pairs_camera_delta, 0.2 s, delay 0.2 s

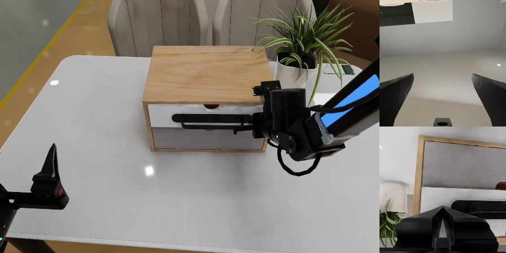R 179 -13 716, -9 -17 98, -99 9 -8, 0. L -240 35 399, 2 -74 67, -100 -6 -3, 84. Camera 669, -1 -69 -73

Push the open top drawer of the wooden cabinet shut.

R: position x=+0 y=-8 z=+7 rotation rx=+0.4 ry=-0.2 rz=-0.5
